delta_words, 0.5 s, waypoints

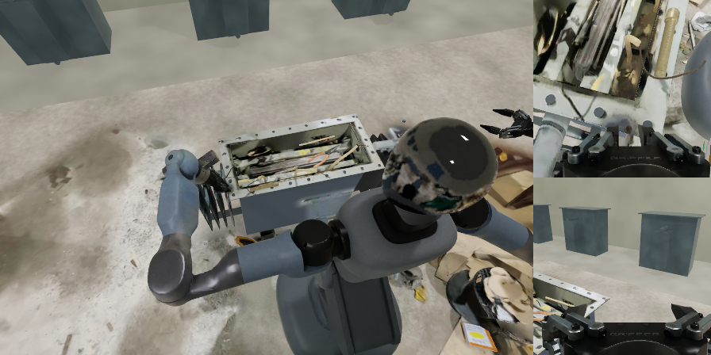R 798 723 690, -67 29 69, 71 -2 70, 103. L -154 970 531, 37 91 21, 49 0 -87, 25. Camera 1638, 0 86 51, 100 0 0

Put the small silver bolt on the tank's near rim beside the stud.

L down 1 tipaway 0 close 25
